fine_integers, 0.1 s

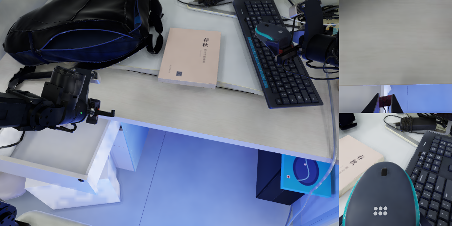R 558 -195 483, 66 62 -43, 69 -72 1, 62. L 335 253 350, 62 1 -79, 2 -100 1, 15. Camera -25 -39 935, 55 12 -83, 22 -98 0
55791,-19541,48302,-21915,-8839,-13940,6191,33452,25269,35001,-29681,-343,-10279,1467

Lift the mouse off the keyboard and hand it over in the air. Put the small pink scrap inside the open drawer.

52471,-15291,48512,-21317,-9610,-13559,2054,30892,30860,35300,-29652,552,-10455,0
